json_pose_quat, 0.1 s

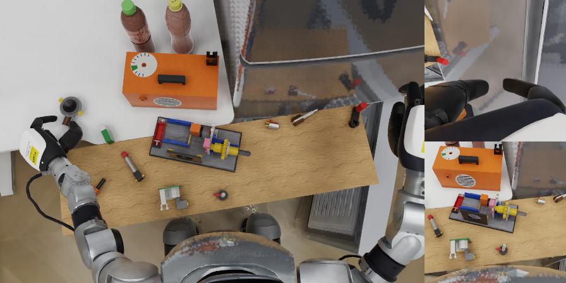R 318 -362 281, 80 -5 -60, 61 0 80, 19, tips -19 105 185, -18 138 194, -18 100 111, -38 101 108, -57 106 101. L 380 423 23, 79 -17 -58, 32 94 15, 35, tips 10 96 192, 12 148 197, 12 102 112, 31 108 109, 49 113 101. Camera 117 22 891, 21 -1 -98, -5 -100 0
{"right": {"position": [0.318, -0.362, 0.281], "rotation": [0.330, 0.640, 0.626, 0.298], "gripper": 0.019, "thumb": [-0.019, 0.105, 0.185], "index": [-0.018, 0.138, 0.194], "middle": [-0.018, 0.100, 0.111], "ring": [-0.038, 0.101, 0.108], "little": [-0.057, 0.106, 0.101]}, "left": {"position": [0.380, 0.423, 0.023], "rotation": [0.457, 0.179, 0.871, -0.005], "gripper": 0.035, "thumb": [0.010, 0.096, 0.192], "index": [0.012, 0.148, 0.197], "middle": [0.012, 0.102, 0.112], "ring": [0.031, 0.108, 0.109], "little": [0.049, 0.113, 0.101]}}

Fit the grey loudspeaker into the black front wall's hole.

{"right": {"gripper": 0.027, "index": [-0.018, 0.137, 0.194], "ring": [-0.038, 0.101, 0.107]}, "left": {"position": [0.379, 0.420, 0.016], "rotation": [0.454, 0.180, 0.872, -0.008], "gripper": 0.034, "thumb": [0.010, 0.097, 0.191], "index": [0.012, 0.147, 0.197]}}
